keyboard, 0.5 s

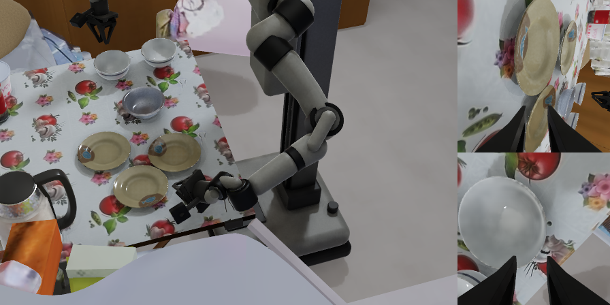R -405 1401 1773, 2 95 -31, -77 22 59, 27. L -137 1440 1183, -71 49 51, -40 -87 28, 19. Base. Camera 1511, 0 74 67, 100 0 0

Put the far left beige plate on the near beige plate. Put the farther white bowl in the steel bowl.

R> a11 f8 L> a18 f8 s5 q1 x1
